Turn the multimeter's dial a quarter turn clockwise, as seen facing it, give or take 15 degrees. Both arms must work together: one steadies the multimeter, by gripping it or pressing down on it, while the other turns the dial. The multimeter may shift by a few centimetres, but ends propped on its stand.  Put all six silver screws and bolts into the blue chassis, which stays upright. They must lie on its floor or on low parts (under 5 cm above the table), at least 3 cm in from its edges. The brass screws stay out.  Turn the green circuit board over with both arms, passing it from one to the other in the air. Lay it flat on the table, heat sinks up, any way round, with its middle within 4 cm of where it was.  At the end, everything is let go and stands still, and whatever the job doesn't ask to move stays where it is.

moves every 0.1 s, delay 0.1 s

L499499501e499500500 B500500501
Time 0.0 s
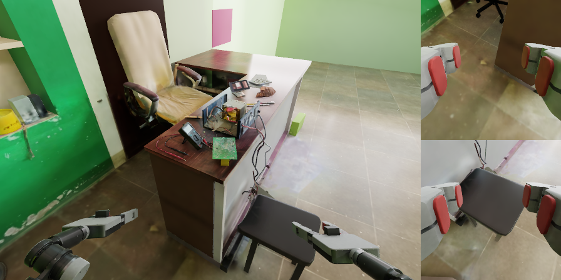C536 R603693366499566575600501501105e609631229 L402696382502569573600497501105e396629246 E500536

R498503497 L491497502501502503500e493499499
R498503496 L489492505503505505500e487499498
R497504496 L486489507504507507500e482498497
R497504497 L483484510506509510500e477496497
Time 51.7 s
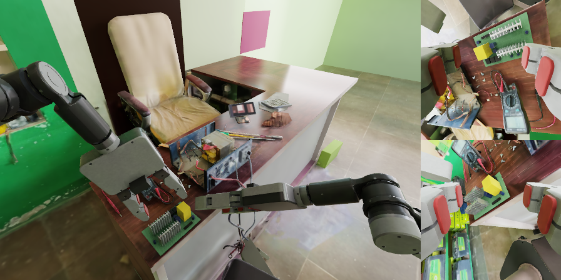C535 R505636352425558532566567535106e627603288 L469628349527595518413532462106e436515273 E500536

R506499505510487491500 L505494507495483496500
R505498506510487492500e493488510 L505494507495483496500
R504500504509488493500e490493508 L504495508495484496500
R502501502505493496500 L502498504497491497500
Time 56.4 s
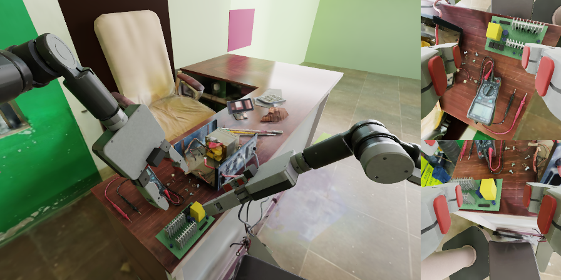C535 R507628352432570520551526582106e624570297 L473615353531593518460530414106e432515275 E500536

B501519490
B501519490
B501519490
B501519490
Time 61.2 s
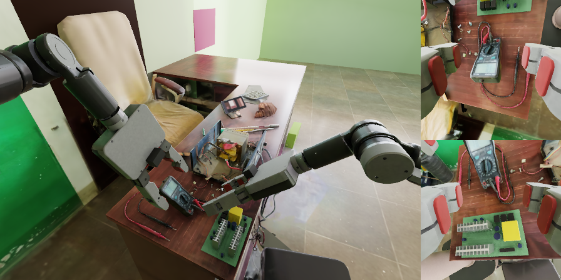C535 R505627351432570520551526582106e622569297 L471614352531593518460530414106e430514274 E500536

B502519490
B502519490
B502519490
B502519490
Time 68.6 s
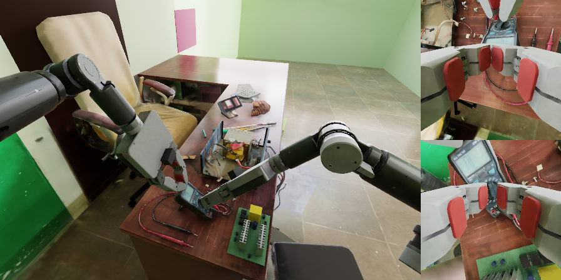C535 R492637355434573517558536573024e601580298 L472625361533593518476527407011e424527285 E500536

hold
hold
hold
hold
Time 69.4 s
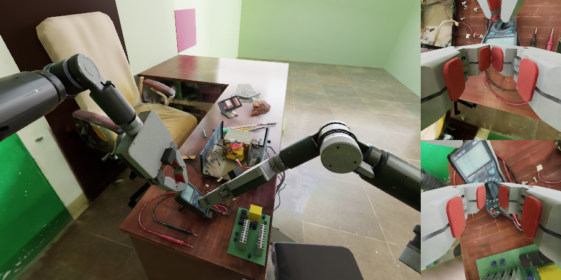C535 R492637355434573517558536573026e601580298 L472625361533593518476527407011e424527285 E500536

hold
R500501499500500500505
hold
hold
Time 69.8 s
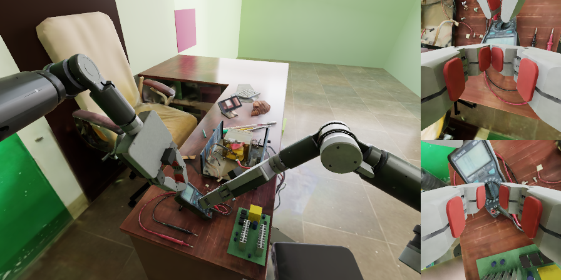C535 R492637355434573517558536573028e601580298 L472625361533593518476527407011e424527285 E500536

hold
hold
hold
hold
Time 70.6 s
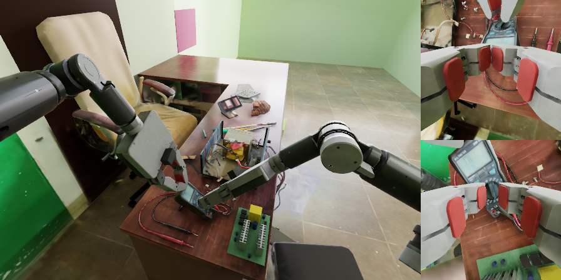C535 R492637355434573517558536573028e601580298 L472625361533593518476527407011e424527285 E500536

hold
hold
hold
R500501500500500500505
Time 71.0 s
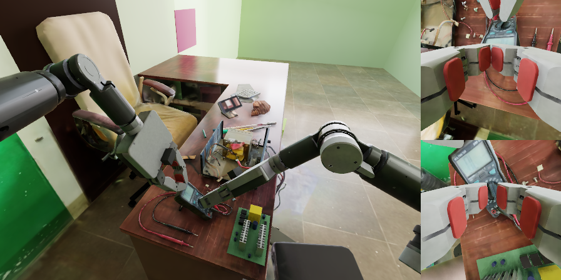C535 R492636355434573517558536573025e601580298 L472625361533593518476527407011e424527285 E500536

hold
hold
hold
hold
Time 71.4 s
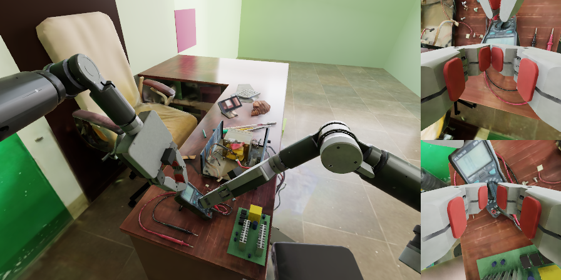C535 R492636355434573517558536573023e601580298 L472625361533593518476527407011e424527285 E500536

hold
hold
hold
hold
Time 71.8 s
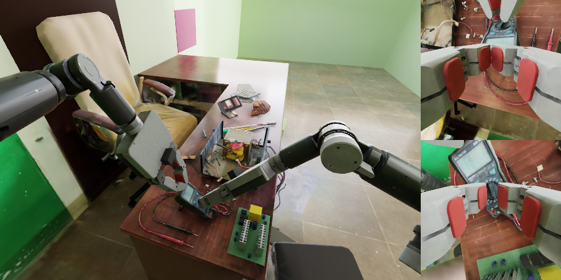C535 R492636355434573517558536573023e601580298 L472625361533593518476527407011e424527285 E500536

R500500500500500500505
hold
hold
hold
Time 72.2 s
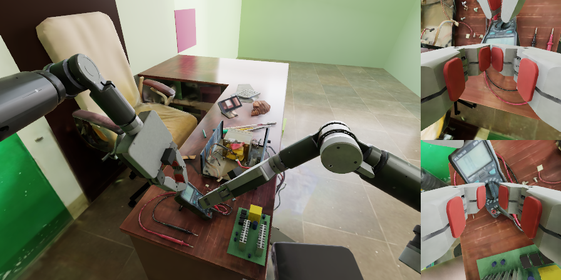C535 R492636355434573517558536573025e601580298 L472625361533593518476527407011e424527285 E500536

R500501501
R499502501
R498502501
R498502500
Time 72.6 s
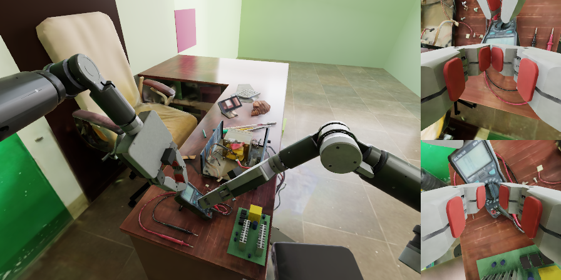C535 R492637355434573517558536573027e601580298 L472625361533593518476527407011e424527285 E500536

R499502500
R499502500500500500505
R499502501
R499502501
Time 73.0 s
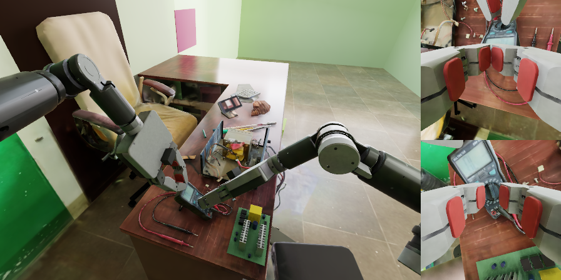C535 R491637355434573517558536573029e600580298 L472625361533593518476527407011e424527285 E500536

R499502500
R498502500
R499502500500500500505
R499502500
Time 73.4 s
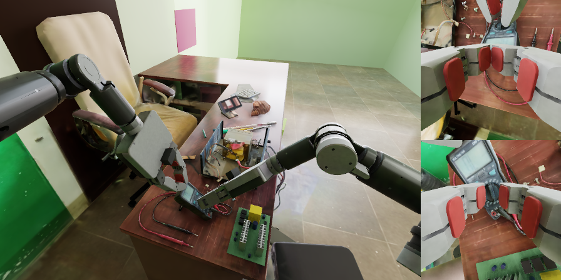C535 R490638355434573517558536573029e600581298 L472625361533593518476527407011e424527285 E500536

R499502501
hold
R499501500
R499502500e495504499
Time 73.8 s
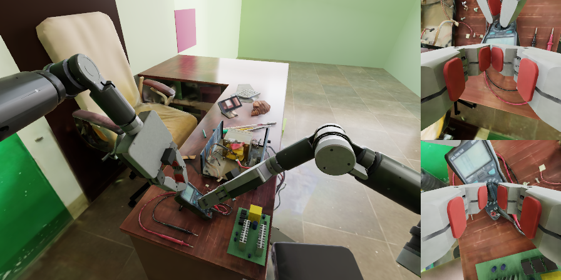C535 R490638356434573517558536573026e599581298 L472625361533593518476527407011e424527285 E500536

R499502501
R498501500
R499502500
R499502500500500500505
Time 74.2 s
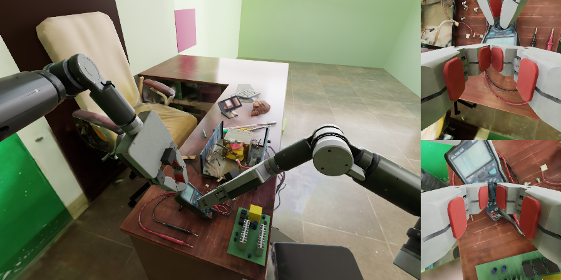C535 R490639355434573517558536573024e598582298 L472625361533593518476527407011e424527285 E500536

hold
R499502500
R499502501
R499502500
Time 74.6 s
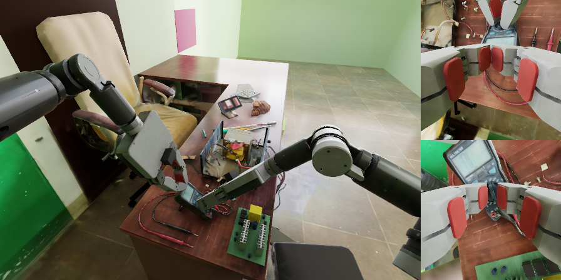C535 R489640356434573517558536573022e598582298 L472625361533593518476527407011e424527285 E500536

R499501500500500500505
R498501500
R499502501
R500500500
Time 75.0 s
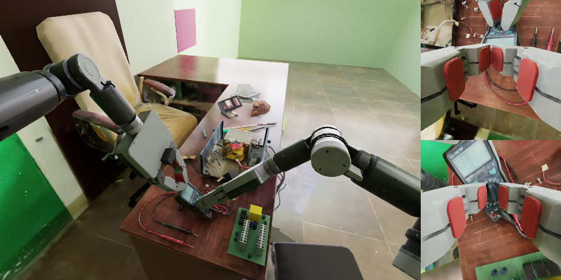C535 R489640356434573517558536573026e598582298 L472625362533593518476527407011e424527285 E500536

R500500500
hold
hold
hold
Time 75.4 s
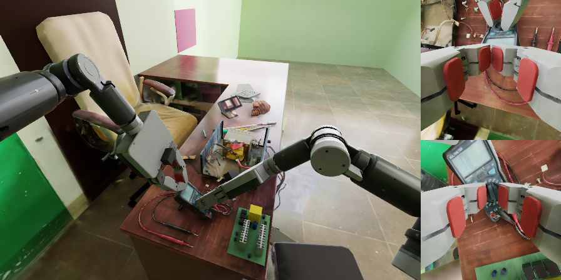C535 R489640356434573517558536573025e598582298 L472625362533593518476527407011e424527285 E500536

hold
hold
R499501500499500500492
R499502501499500500490
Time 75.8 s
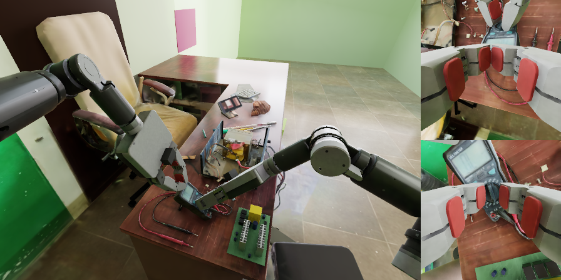C535 R489640356434573517558536573023e598582298 L472625362533593518476527407011e424527285 E500536

R499501501500500500493
R500501500500500500495e498503499
R500501500500500500505e497505499
R499501500499501500500
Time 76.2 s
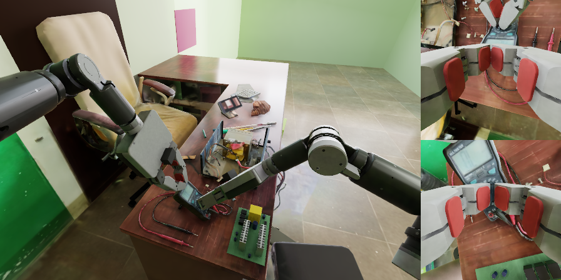C535 R488640356434573516558536573008e597581298 L472625362533593518476527407011e424527285 E500536

R500501500497503500500
R500501500495505501500
R500500500492509502500
R500500500490513503500
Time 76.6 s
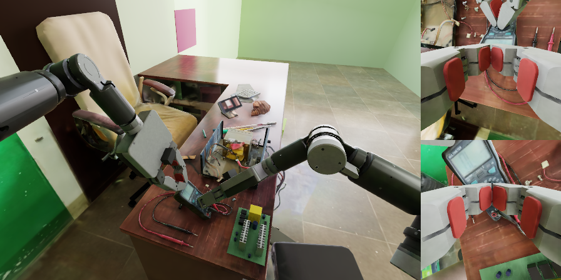C535 R488640356434573516562541566008e597581298 L472625362533593518476527407011e424527285 E500536

R500501500486516503500
R500501499483518504500
R499500500482520504500e492510497
R500502500481521504500e491510497
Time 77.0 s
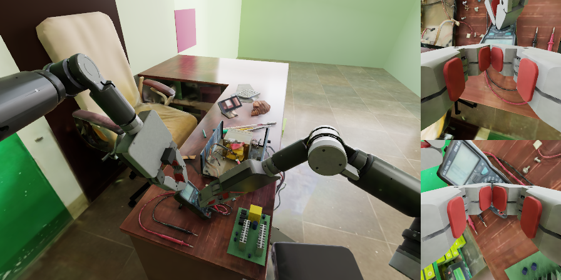C535 R488640356434574516573557537008e596583298 L472625362533593518476527407011e424527285 E500536

R498499500482520505500
R500500500483519504500
R500500500484519504500
R500501500484518504500
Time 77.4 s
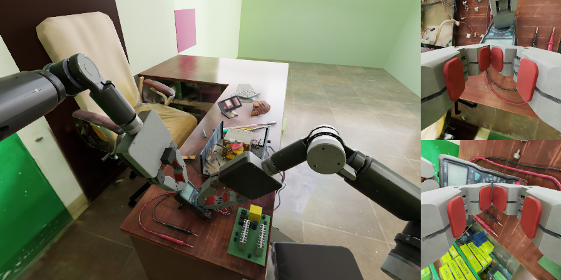C535 R488640356434573516574567495008e594585297 L472625362533593518476527407011e424527285 E500536

R500501500486515503500
R500500500489513503500
R500501500492509502500
R500502500494506501500
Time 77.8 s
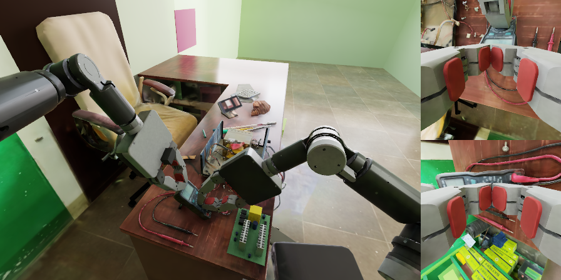C535 R488640356434573516566567466008e593587296 L472625362533593518476527407011e424527285 E500536

R499500500497503501500
hold
hold
hold
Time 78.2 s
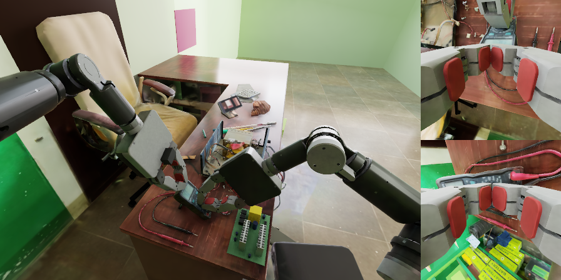C535 R488640356434573516564566461008e592587296 L472625362533593518476527407011e424527285 E500536

L500499499
L499498499
hold
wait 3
R501500500500501500524 L500499500
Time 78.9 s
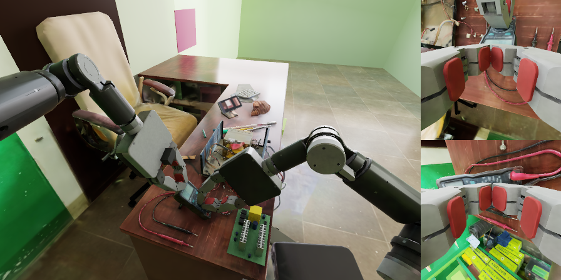C535 R488640356434573516564566461008e592587296 L472625362533593518476527407011e424527285 E500536

R501500500500501500524 L499498500
R503498499500500500528 L499498500
R506494499500500500520 L499497499
R508491499500500500540 L499496499
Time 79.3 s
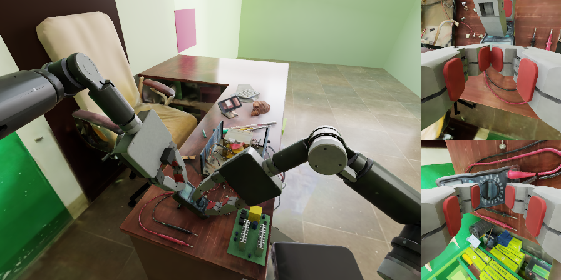C535 R489640355434573516564566461049e593587296 L472624361533593518476527407011e424527285 E500536

R509490499500500500540 L498495500
R509490499500500500532 L498495499
R509490498500501500518 L498494499
R509490498500501500506 L498494500
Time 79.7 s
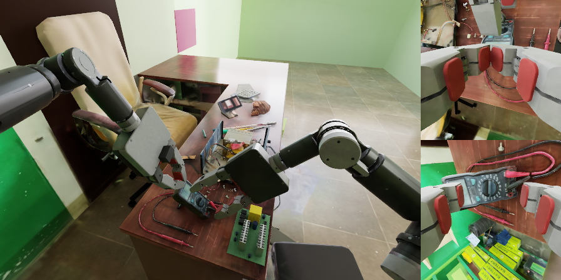C535 R492636354434573516564566461103e595586297 L471622361533593518476527407011e423525284 E500536

R510490499 L498495500
R506494500 L499497500
R516482497 L493481496500500500540
R530467493 L487463492500500500540
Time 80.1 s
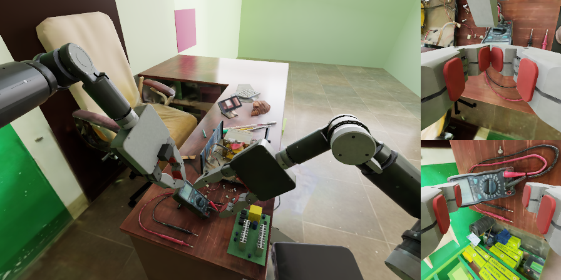C535 R496631353434573515564566461106e599584297 L470619360534593517475526407025e422524284 E500536

R539467494499503495500 L485456494501500500540
R542473493497506491500 L485457494501500500540
R529482496498505494500 L492476497501500500538
R516492499499503497500 L498494501500500500521
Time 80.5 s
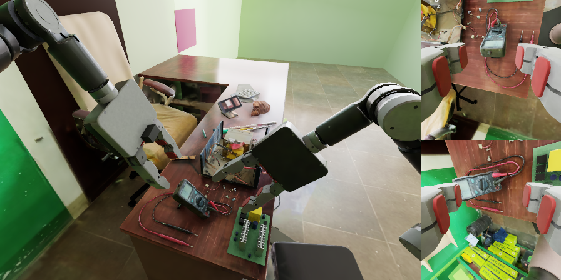C535 R512619350440579516567560456106e605575298 L465602357534592518475527407093e419518281 E500536

R513496499499502497500 L499500500500500500506
R513496498499502497500
R513496498499502498500
R513496498499502498500e500497500
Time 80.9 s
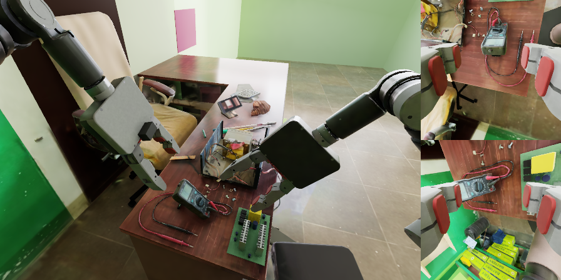C535 R517617348444581516568556453106e606571299 L463602357533593518476527407106e418518281 E500536

R514497498499502497500e499496501
R510498499499502498500
R510497499499502498500
R513498499499502497500
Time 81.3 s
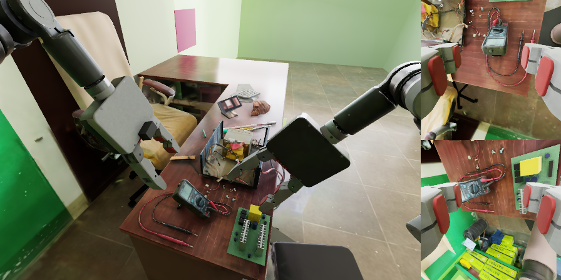C535 R522615347447584516569553450106e607569299 L463602357533593518476527407106e418518281 E500536

R514498499499502497500
R514497498499502497500
R513497498499503498500
R514498499499503498500
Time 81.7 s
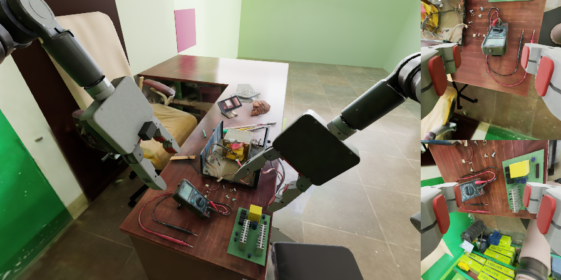C535 R528614346451586515570549448106e608566299 L463602357533593518476527407106e418518281 E500536

R514498499499502497500
R510498499
R510499499499502498500
R513499498499502497500
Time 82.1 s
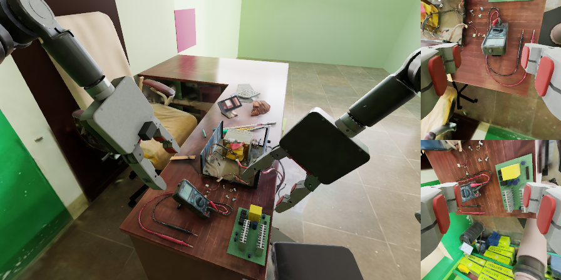C535 R533613345454588515570546445106e610564299 L463602357533593518476527407106e418518281 E500536

R514498498499502497500
R515499498499503497500
R514499499499503497500
R514499499499502497500
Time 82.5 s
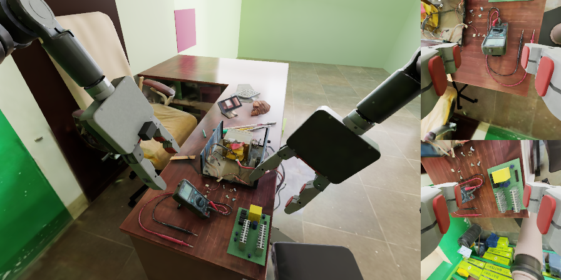C535 R539613344458590514570541442106e611562298 L463602357533593518476527407106e418518281 E500536

R514498498499502498500
R510499499
R511500499500502498500
R514499498499502497500
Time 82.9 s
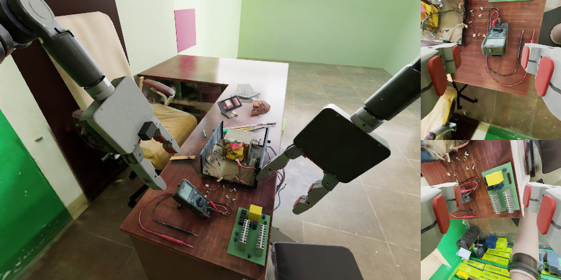C535 R544612343461591513570539440106e612560298 L463602357533593518476527407106e418518281 E500536

R514499499499502497500
R514499499499503497500
R514499498499503497500
R514499498499502497500
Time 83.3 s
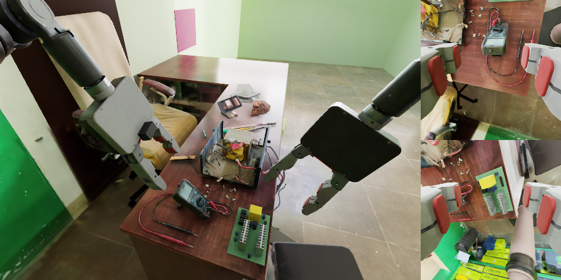C535 R549612342465593513570535438106e613558298 L463602357533593518476527407106e418518281 E500536

R514499498499502497500
R511500499
R511500500500502498500
R514500499499502497500
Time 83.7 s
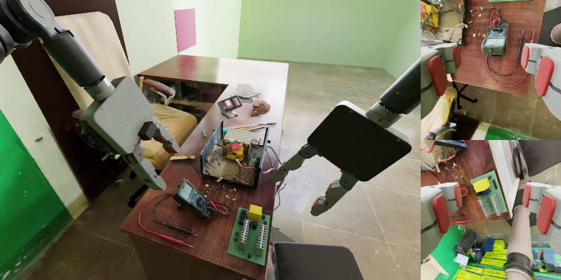C535 R554611341468594512570531436106e614556297 L463602357533593518476527407106e418518281 E500536

R514499498499502497500
R514499498499503497500
R515500499499503497500
R514500499499502497500e499500500
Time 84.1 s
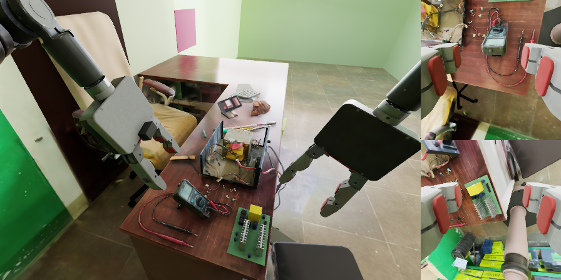C535 R560611340473596511569527433106e615554297 L463602357533593518476527407106e418518281 E500536

R514500498499502497500e499500500
R510500499
R511500499500502498500
R514500498499503497500
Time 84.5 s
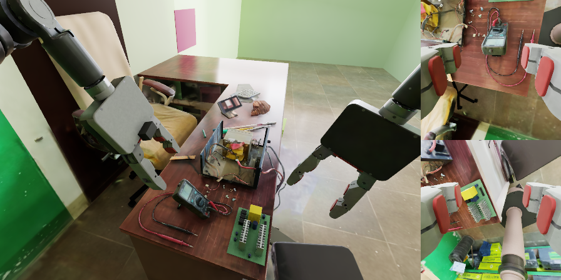C535 R565611339477597509569523432106e615554297 L463602357533593518476527407106e418518281 E500536

R515500499499503497500
R514499499499502497500
R514500498499502497500
R515500498499502497500
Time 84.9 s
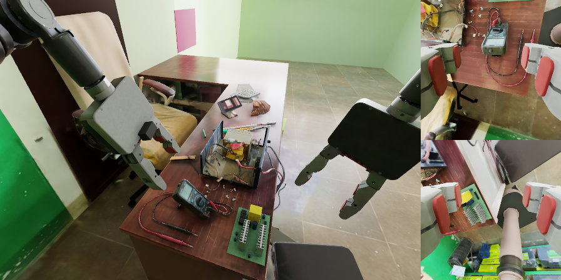C535 R571610338480598508568520429106e616552296 L463602357533593518476527407106e418518281 E500536

R515500498499502497500
R511500499
R511500500500502498500
R513500499499503497500
